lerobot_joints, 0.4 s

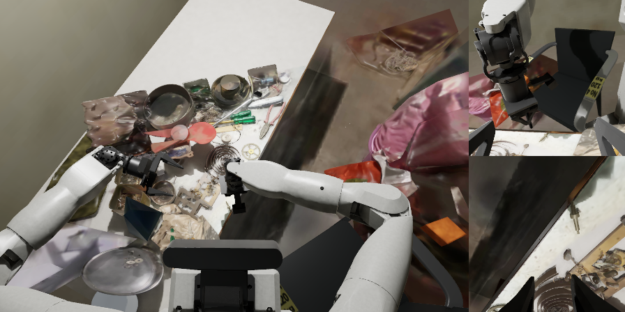R joints -64 -33 91 102 35 27 77, 488 0 92, 6 1 -100, -16 99 0, 32. L joints 45 70 -64 -103 56 -19 71, 448 182 283, -27 -94 -22, -94 31 -17, 89. Camera 54 -28 1281, 43 2 -90, 2 -100 -2
{"right_j1.pos": -63.6, "right_j2.pos": -32.9, "right_j3.pos": 90.7, "right_j4.pos": 102.0, "right_j5.pos": 34.7, "right_j6.pos": 26.6, "right_j7.pos": 77.1, "right_grip.pos": 36, "left_j1.pos": 45.0, "left_j2.pos": 69.6, "left_j3.pos": -63.8, "left_j4.pos": -102.6, "left_j5.pos": 56.2, "left_j6.pos": -18.6, "left_j7.pos": 71.2, "left_grip.pos": 99}

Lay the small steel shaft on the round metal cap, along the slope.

{"right_j1.pos": -61.3, "right_j2.pos": -32.8, "right_j3.pos": 91.7, "right_j4.pos": 105.9, "right_j5.pos": 40.8, "right_j6.pos": 35.8, "right_j7.pos": 75.1, "right_grip.pos": 35, "left_j1.pos": 45.0, "left_j2.pos": 69.6, "left_j3.pos": -63.8, "left_j4.pos": -102.6, "left_j5.pos": 56.2, "left_j6.pos": -18.6, "left_j7.pos": 71.2, "left_grip.pos": 100}
